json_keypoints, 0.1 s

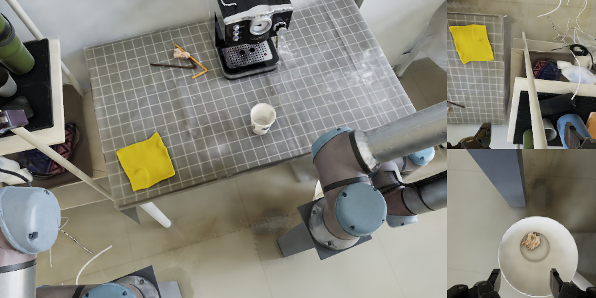R 68 -556 558, -7 6 -100, 100 0 -7, 63. L 377 357 1158, 48 0 -88, 3 100 1, 88. Camera -25 50 1743, 33 -13 -93, -36 -93 0
{"right": {"points": [76.0, -564.0, 677.4, 26.8, -556.5, 560.7, 109.4, -556.5, 555.2]}, "left": {"points": [320.3, 357.1, 1263.3, 379.2, 410.2, 1158.4, 375.8, 302.8, 1157.1]}}

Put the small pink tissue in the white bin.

{"right": {"points": [80.6, -558.4, 797.5, 31.5, -551.0, 680.8, 113.6, -551.0, 675.2]}, "left": {"points": [320.3, 357.1, 1263.3, 379.2, 410.3, 1158.5, 375.8, 302.7, 1157.2]}}
